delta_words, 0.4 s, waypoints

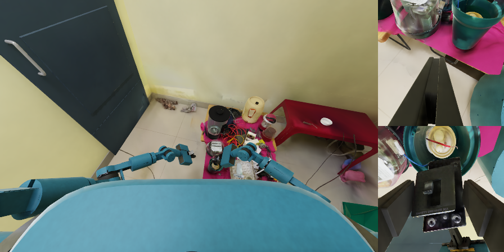R 216 888 359, -39 91 15, -34 0 -94, 48. L 34 918 394, 64 74 19, 27 1 -96, 0. Base. Camera 1095, 0 80 60, 100 0 0

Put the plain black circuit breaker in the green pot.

R down 20 near 1 tipaway 0 close 7 L right 0 tipaway 0 B500500500
